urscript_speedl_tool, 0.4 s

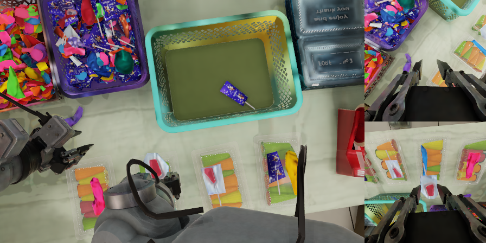R -51 669 -61, -1 99 14, -99 2 -17, 43. L -209 694 14, 36 91 22, 71 -11 -70, 37. Camera 783, 0 100 8, 100 0 0

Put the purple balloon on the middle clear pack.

speedl(in_tool([0.061, 0.058, 0.037, 0.03, -0.01, 0.20]), a=5) # right
rq_move(255) # right
speedl(in_tool([-0.055, -0.089, -0.033, 0.01, 0.02, 0.25]), a=5) # left
rq_move(162) # left
